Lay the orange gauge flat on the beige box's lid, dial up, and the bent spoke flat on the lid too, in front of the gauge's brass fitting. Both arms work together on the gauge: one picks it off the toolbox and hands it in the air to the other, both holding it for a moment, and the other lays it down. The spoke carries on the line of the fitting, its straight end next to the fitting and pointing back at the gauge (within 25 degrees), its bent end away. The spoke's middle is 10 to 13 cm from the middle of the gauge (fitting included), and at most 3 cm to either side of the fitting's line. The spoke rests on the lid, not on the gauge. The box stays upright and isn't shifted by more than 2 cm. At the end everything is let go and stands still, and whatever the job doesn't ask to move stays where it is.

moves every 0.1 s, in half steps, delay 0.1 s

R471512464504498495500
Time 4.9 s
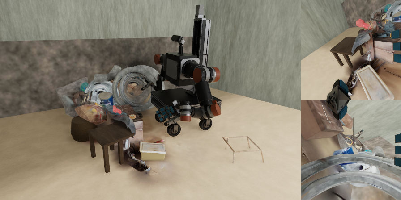C520 R468665829426562472560541431141e532652882 L525666595413537468465501594144e600649589

R440524429506494489500
R432524418507492488495
R433524416509494488495
R433522414506494489500e472516449
R436520413507492488500e470512449
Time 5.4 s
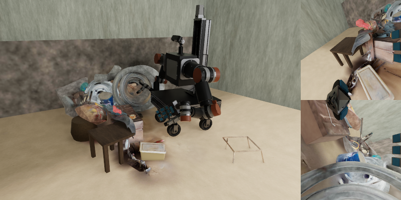C520 R452672810435571473567538437135e524656873 L525666595413537468465501594144e600649589

R438520414509492488494
R439520410508490490494
R442520409509490488495
R444520407510490489500
R447518404510488489500
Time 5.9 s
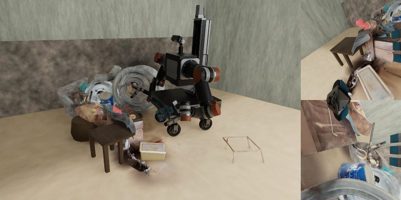C520 R434680783447581475578535448128e514657856 L525666595413537468465501594144e600649589

R453518402510486489500
R458518400512486490494
R460516398512486490493
R470516395513482488500
R477516394515480488500
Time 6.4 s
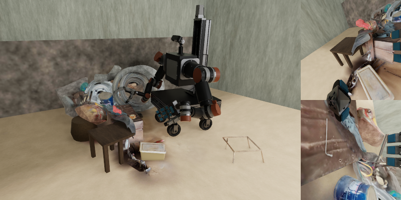C520 R423685756461590479588530464119e505654839 L525666595413537468465501594144e600649589

R493514391519478490491
R506512389520474490491
R527510395520470490494
R544510403522470491495
R565506415522468493492
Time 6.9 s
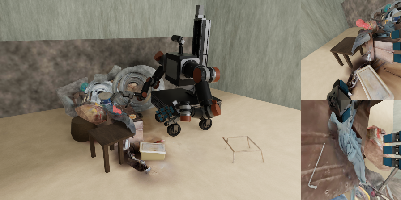C520 R428690728474596490596525493105e499649827 L525666595413537468465501594144e600649589

R580502425523466496500
R591500442522468497496
R599496451522468499500
R586490440522464499492
R572482426523462502495
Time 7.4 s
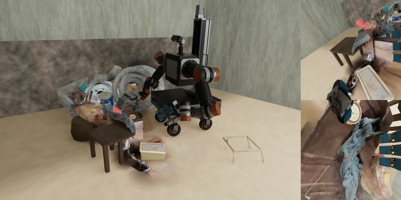C520 R451690711477597504593521530090e497646824 L525666595413537468465501594144e600649589

R538484454512480502500
R509492486e490490492
Re490492498
hold
hold
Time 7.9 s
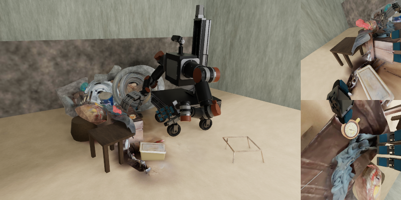C520 R456688705476597507590520539086e495643820 L525666595413537468465501594144e600649589

hold
hold
hold
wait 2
R499512502502498501486
R501522503502498501486
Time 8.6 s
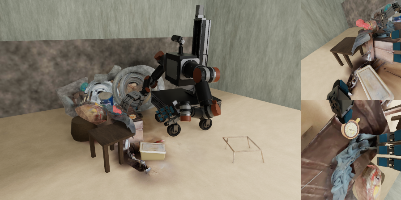C520 R456688705476597507590520539082e495643820 L525666595413537468465501594144e600649589

R501524503
R501522503
R501520503
R501518503
R502514501
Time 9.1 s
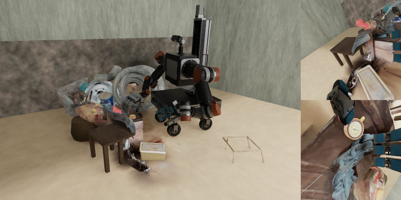C520 R456694706475597507590520539070e495643819 L525666595413537468465501594144e600649589

R500514500
R500514500
R500512500
R500510500
R500510500
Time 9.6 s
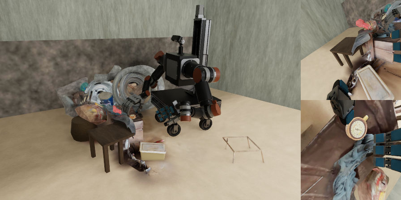C520 R456698706475597507590520539070e496643818 L525666595413537468465501594144e600649589

R500510500
R502508501
R502508501
R500508500e494492494
R500506500e491492495
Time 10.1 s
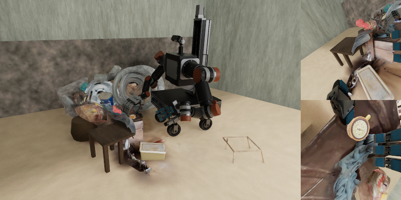C520 R456700706476597507590520539070e496643817 L525666595413537468465501594144e600649589

R500504500
R500504500
R500504500
R500506500
R500506500
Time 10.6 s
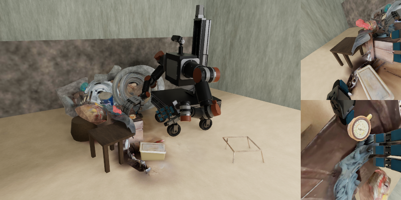C520 R456701706475597507590520539070e496642816 L525666595413537468465501594144e600649589

R500504500
R500504500
R500506500
R502506501
R502504501
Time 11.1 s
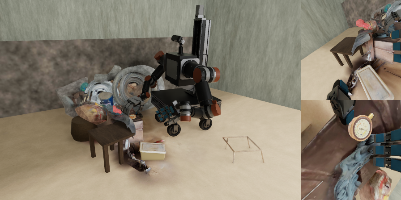C520 R456702706475597507590520539070e496642816 L525666595413537468465501594144e600649589

R500504500
hold
hold
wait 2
R500502500499500502496
R501504498
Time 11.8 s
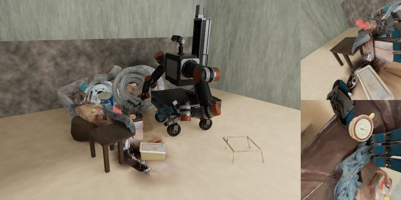C520 R456703706475597507590520539070e497642815 L525666595413537468465501594144e600649589

R501504498
R500504500
hold
R500504500
R500506500
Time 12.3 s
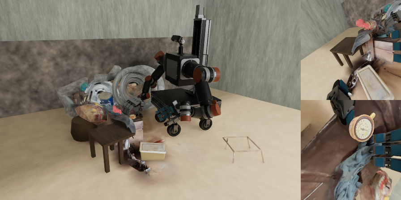C520 R456704706475596507590520539070e497642815 L525666595413537468465501594144e600649589

hold
R500504500
R500504500
R501504498
R499504497
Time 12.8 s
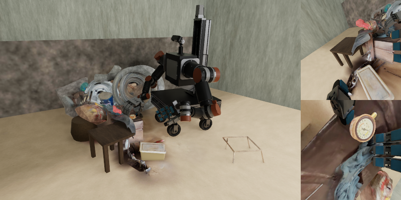C520 R456705706475596507590520539070e498642814 L525666595413537468465501594144e600649589

R500504500
R500504500
R500504500
R500500500
hold
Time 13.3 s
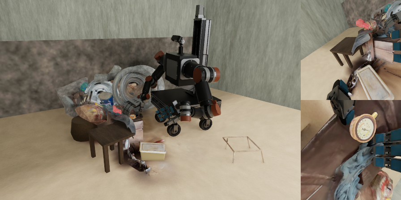C520 R456706705475596507590521539069e499642813 L525666595413537468465501594144e600649589

hold
hold
hold
R500500500500500500474
R500500500500500500474
hold
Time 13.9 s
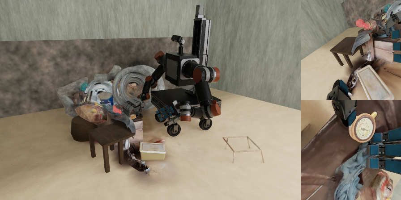C520 R456706705475596507590521539044e499642813 L525666595413537468465501594144e600649589

hold
hold
hold
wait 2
R497496501500498500500
R497492501501496498500
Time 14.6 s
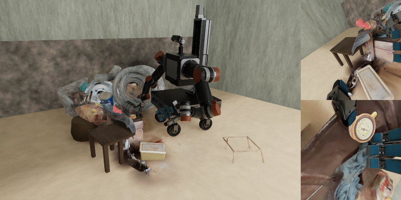C520 R456705705475596507589520540045e496641814 L525666595413537468465501594144e600649589

R496494505500482500500
R495496507500468500500
R489498513501464503500
R487498512501466504500
R488500510501466504500
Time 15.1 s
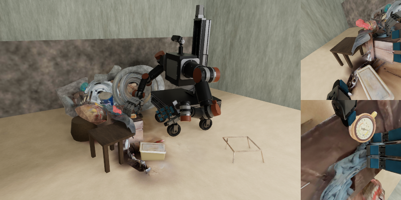C520 R456705707475597499576520562045e487635816 L525666595413537468465501594144e600649589

R490502509501466503500
R492502505503480503500
R494502504502484505500
R499502504499478502500
R497504503501484503500
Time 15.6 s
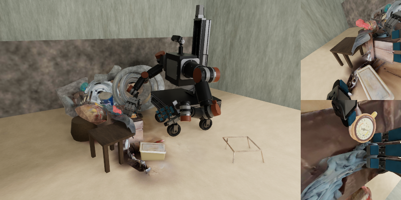C520 R455705709476597494561520577045e485630812 L525666595413537468465501594144e600649589

R499504502501494503500
R500504500e520514492
R499502502500500500520e511510498
R501500503500500500520
R501498503500500500517
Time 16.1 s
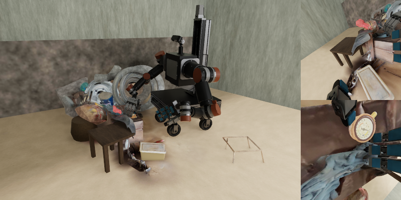C520 R455706709475597494557520580055e489633809 L525666595413537468465501594144e600649589

R501498503500500500510
R501498503498500499506
R501500503500516500500
R504502501500530500500
R507494498498534495500
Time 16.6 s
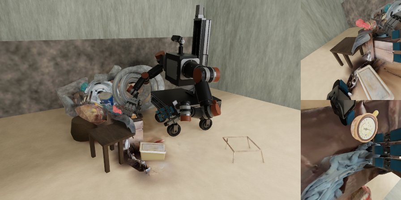C520 R455706710473596496563521575067e486633814 L525666595413537468465501594144e600649589

R508500501499534496500
R511500500499534496500
R511502500498534495500
R510502497498532495500
R508504496499530497500
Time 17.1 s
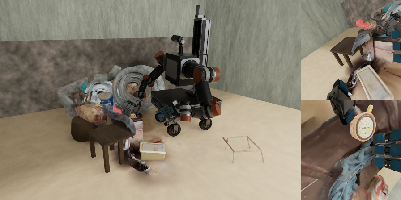C520 R455706710473596504584521551067e491641821 L525666595413537468465501594144e600649589

R508504496499520497500
R508504496499506497500
hold
hold
hold
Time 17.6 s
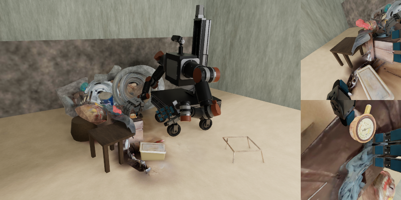C520 R457706709475597507589520541067e499645819 L525666595413537468465501594144e600649589

hold
R501498503500500500488
R501496504500500500488
R499498502500500500481
R500500500500500500487
hold
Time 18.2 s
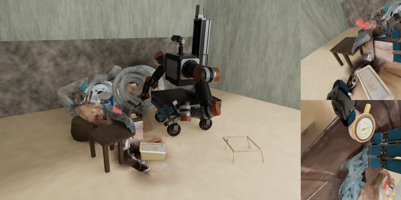C520 R457706710475597507589520541042e498645820 L525666595413537468465501594144e600649589

hold
hold
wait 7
R501456498
R501414496497498501500
R506404479488488504500
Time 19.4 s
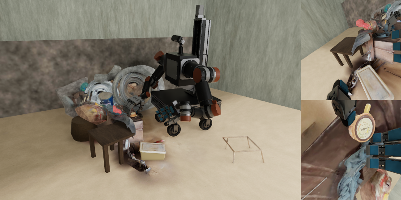C520 R457699710474596507589521541044e496645822 L525666595413537468465501594144e600649589

R511408464483482507500
R514412456484480509500
R516416450485480512500
R517416449485480512500
R517414449483480511500
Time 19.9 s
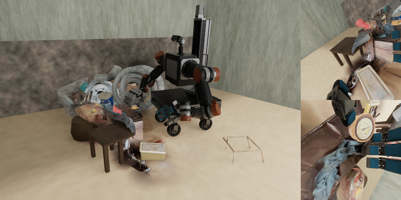C520 R461675699468594488579533552044e488639823 L525666595413537468465501594144e600649589

R508450471491490507500
R500488494
hold
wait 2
L492504510499500504489
L487506519498500506489
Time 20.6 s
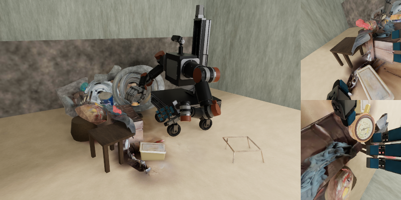C520 R463667694466592481574539554044e485634820 L524666596412536467465501594132e601649589

L485508522498500506500e523500496
L485508522495500507500e529496489
L488510521496502505500
L485508522498502506500
L485506522495500507500
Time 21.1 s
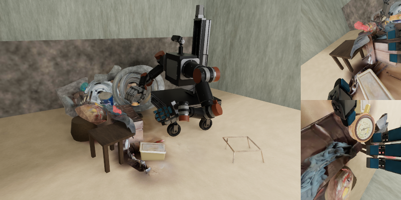C520 R462667694466592481574539554044e485634820 L520668602410529467466501594131e604650590

L489506517e513502500
L489506517499500504492e511500500
L487508519498502506492
L485508522497502508500
L485508522495500507500
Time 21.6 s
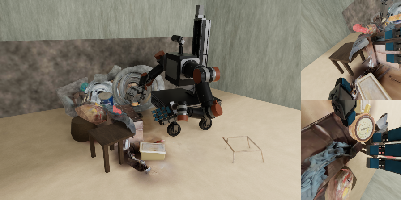C520 R462667694466592481574539554044e485634820 L516670607409523467466502594122e605652593

L485506522496500505500
L485506522498500506500
L484506522497500508500
L489506517
L489506517498502506492
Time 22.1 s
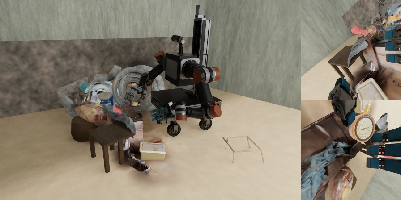C520 R462667694466592481574539554044e485634820 L512671612408517466466503594122e605655597

L486506521497502508492
L485508522498500506500
L484508522498500506500
L485508522495500507500
L485508522495500507500
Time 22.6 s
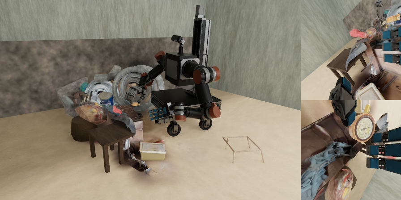C520 R462667694466592481574539554044e485634820 L508673617407511466466504594113e605657601

L485508522498500506500
L489504517
L489504517498502506493
L484506520497502508493
L485508522498500506500
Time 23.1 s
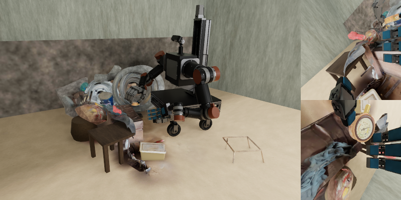C520 R462667694466592481574539554044e485634820 L504675623406504467467504594104e606659606

L485508522495500507500
L485508522495500507500
L485508524498500506500
L485506524498500506500
L489504517
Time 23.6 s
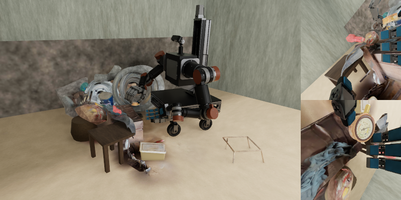C520 R462667694466592481574539554044e485634820 L500677629406497466466505594105e606660611

L490506516498502506492
L484506520497502508492
L485508522498500506500
L485508522498500506500
L485508522496500505500e502500507
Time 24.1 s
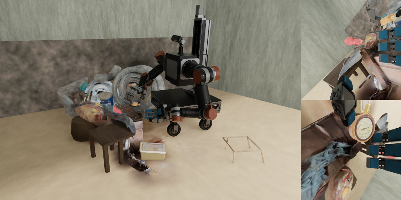C520 R462667694466592481574539554044e485634820 L497678633406491467467506594096e605661615

L484506522495500507500e502500505
L485508522497502508500
L489506517
L488506517499500504492
L482506519495500507492
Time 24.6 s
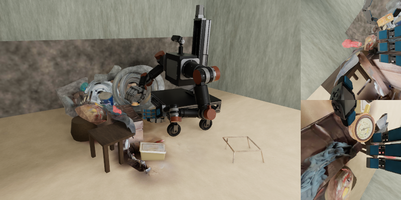C520 R462667694466592481574539554044e485634820 L492680639406485468467507594094e605662619

L484506522497500508500
L484506522498500506500
L484508520498500506500
L482504521497500508500
L482506521496500505500e494500504
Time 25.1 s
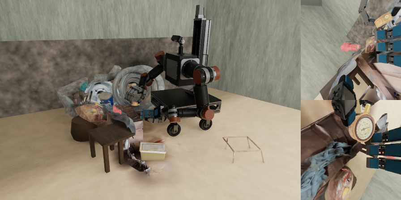C520 R462667694466592481574539554044e485634820 L488682644408477469466507594087e604663623

L486504514499500504500e497498497
L486504514498502506500
L481504517495502507500
L479504516496500505500
L477504515498500506500
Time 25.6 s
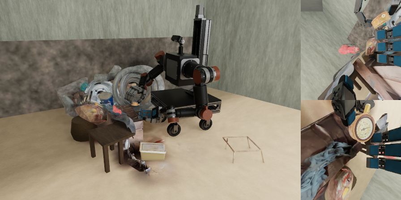C520 R462667694466592481574539554044e485634820 L483683648409472470467509594087e602662625

L477504517497500508500
L479504518497500508500
L479504518498500506500
L483502513
L483502511499500504500
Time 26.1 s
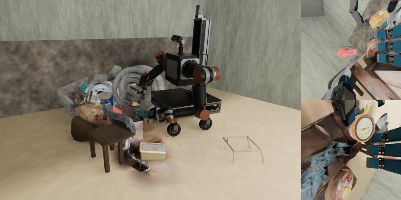C520 R462667694466592481574539554044e485634820 L477684653411466471466509594087e599662630

L479502511
L476502515499500504500
L476500515
L476502515499502502500
L474502514499502504500
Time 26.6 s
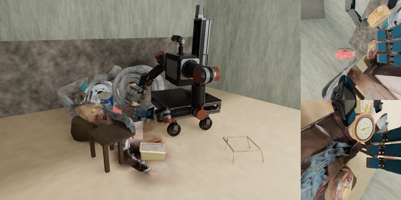C520 R462667694466592481574539554044e485634820 L471685656412463472467509594087e594661633

L476500513499500504500
L483500511
L483498513
L481498517
L481496518
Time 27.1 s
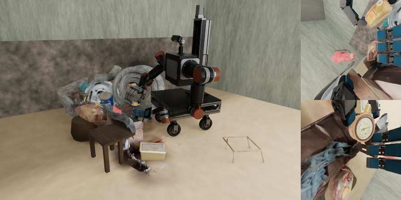C520 R462667694466592481574539554044e485634820 L466685659412461472466510594087e589660635

L480496520
L478496520
L478496520
L481496518
L486496514
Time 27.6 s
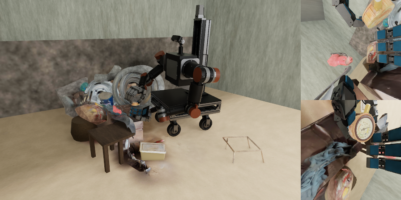C520 R462667694466592481574539554044e485634820 L460684665412461472466510594087e584658639

L491496514
L492494516
L492494516
L493494514e495496492
L495494513e496498488
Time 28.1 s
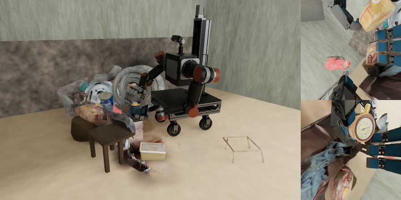C520 R462667694466592481574539554044e485634820 L458683668412461472466509594087e582657641

L496496511
L497496509
L497496509
L495496509
L495496507
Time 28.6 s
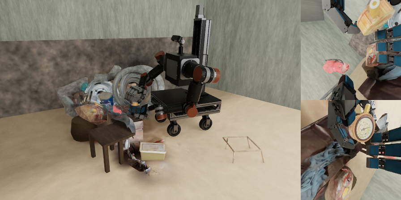C520 R462667694466592481574539554044e485634820 L457682671412461472466510594087e580656640

L497496508e496498488
L497498508e497498486
L498498506
L499498504
L499498504
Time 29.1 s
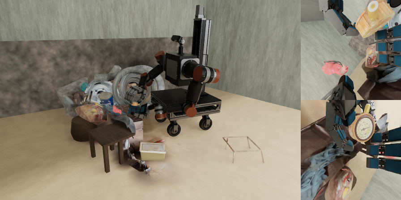C520 R462667694466592481574539554044e485634820 L456681673412461472466510594087e579656639

L496498505
L496498505
L499498504
L499498504e498498487
L499498504e497498486
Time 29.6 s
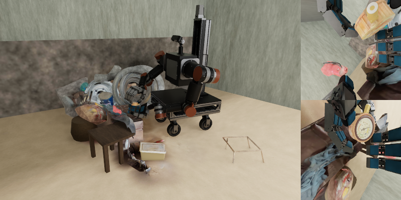C520 R462667694466592481574539554044e485634820 L456681674412461472466509594087e579655639

L499498504
L498500506
L498498506
L499498504
hold
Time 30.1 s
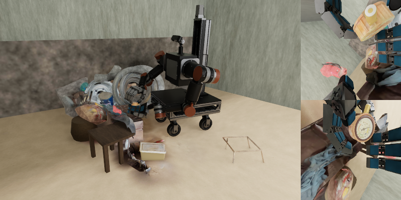C520 R462667694466592481574539554044e485634820 L455680675412461472466509594087e578655638

hold
Le498498489
Le498498489
hold
hold
hold
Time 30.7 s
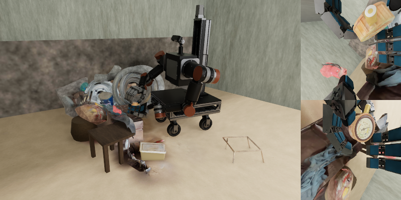C520 R462667694466592481574539554044e485634820 L455680675412461472466510594087e578655637

hold
hold
hold
hold
L516480521
L534462542497502501500
